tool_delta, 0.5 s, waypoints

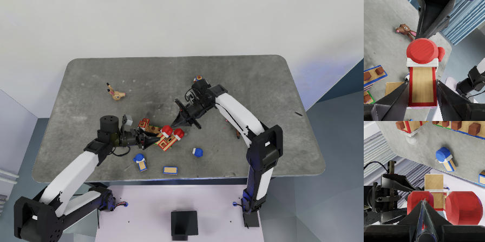R -32 713 368, -80 51 -32, 60 72 -35, 0. L -97 726 320, 93 31 21, 37 -63 -69, 31. Camera 918, 0 88 48, 100 0 0

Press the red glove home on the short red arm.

R490500514500498501500 L513503501500503505469
